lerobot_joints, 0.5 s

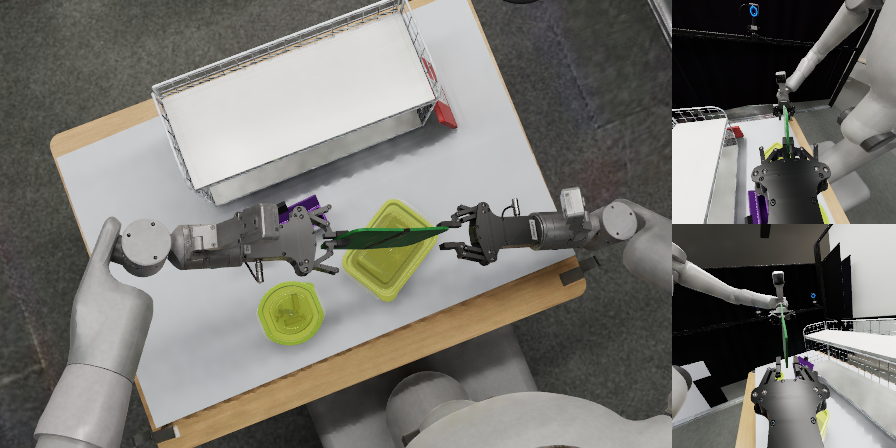R joints -1 43 -47 -75 65 -45 64, 289 -94 234, 31 91 28, 95 -28 -15, 23. L joints -67 50 96 -81 -64 -12 -68, 340 56 314, -30 -91 -29, -95 27 14, 4. Camera 285 88 1378, 7 -3 -100, -38 -92 0
{"right_j1.pos": -0.9, "right_j2.pos": 43.3, "right_j3.pos": -47.1, "right_j4.pos": -74.8, "right_j5.pos": 65.3, "right_j6.pos": -45.3, "right_j7.pos": 64.3, "right_grip.pos": 33, "left_j1.pos": -66.7, "left_j2.pos": 49.6, "left_j3.pos": 95.5, "left_j4.pos": -80.9, "left_j5.pos": -64.3, "left_j6.pos": -11.7, "left_j7.pos": -68.3, "left_grip.pos": 5}

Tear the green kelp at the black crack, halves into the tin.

{"right_j1.pos": 1.3, "right_j2.pos": 40.8, "right_j3.pos": -47.9, "right_j4.pos": -75.2, "right_j5.pos": 62.8, "right_j6.pos": -44.2, "right_j7.pos": 62.3, "right_grip.pos": 33, "left_j1.pos": -66.7, "left_j2.pos": 49.6, "left_j3.pos": 95.5, "left_j4.pos": -80.9, "left_j5.pos": -64.3, "left_j6.pos": -11.7, "left_j7.pos": -68.3, "left_grip.pos": 0}
